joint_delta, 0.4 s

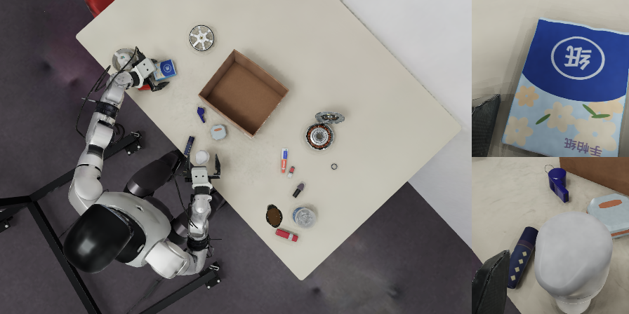R joints 4 -20 18 -43 18 47 10, 270 -32 77, 74 59 -32, 62 -79 -1, 82. L joints -50 38 -5 65 -4 18 -44, 418 272 12, 69 -28 -66, -40 -92 -3, 82. Camera 295 -150 1186, 4 3 -100, 60 -80 0

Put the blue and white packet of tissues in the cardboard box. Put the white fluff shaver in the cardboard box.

R504504508492497505490444 L458499496588512452491446
